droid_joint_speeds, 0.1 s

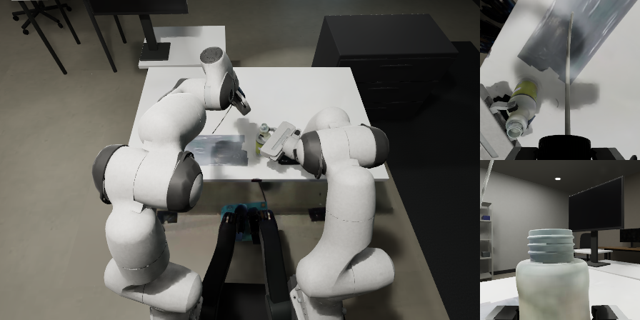R joints 5 34 -7 -121 126 102 -113, 632 -114 153, 61 79 0, 79 -61 0, 43. L joints -18 11 -1 -108 -12 139 -89, 632 19 353, 29 -24 -93, 83 55 11, 33. Camera -161 41 1122, 56 -3 -83, -5 -100 1

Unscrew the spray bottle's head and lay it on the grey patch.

[-0.16, 0.04, -0.14, 0.07, -0.27, -0.17, 0.11, 1.00, -0.10, 0.23, 0.11, 0.12, 0.44, -0.18, -0.18, 1.00]
